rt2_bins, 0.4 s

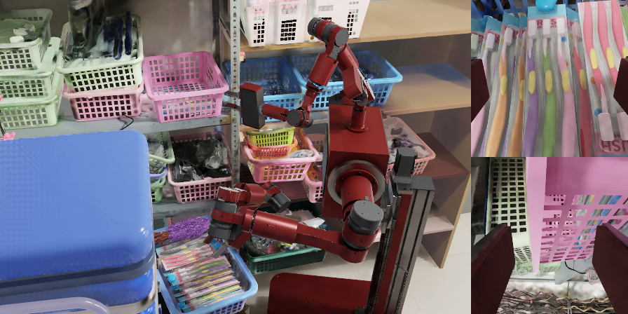R 463 -187 1111, 88 -47 -6, -9 -3 -100, 44. L 463 210 729, 62 40 -68, 54 -84 -1, 71. Camera 191 1491 2012, 12 -82 -56, -99 -14 0

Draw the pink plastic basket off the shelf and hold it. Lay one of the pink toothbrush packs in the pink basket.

0 131 137 127 132 112 133 134 128 128 128 128 128 128 60
